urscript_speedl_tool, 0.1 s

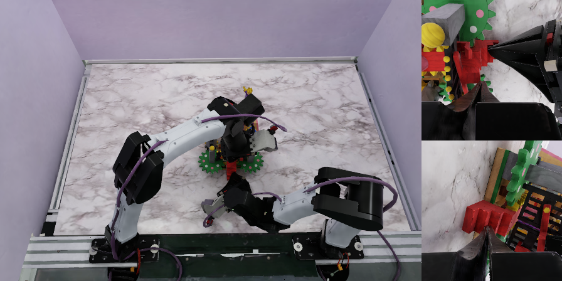R 76 912 387, -43 51 75, -30 -86 41, 0. L 72 840 413, 31 95 -3, 3 -4 -100, 0. Camera 944, 0 87 50, 100 0 0

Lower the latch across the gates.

speedl(in_tool([0.000, 0.000, 0.000, 0.00, 0.00, 0.00]), a=5) # right
rq_move(255) # right
speedl(in_tool([0.001, 0.001, 0.023, 0.00, 0.00, 0.00]), a=5) # left
rq_move(255) # left
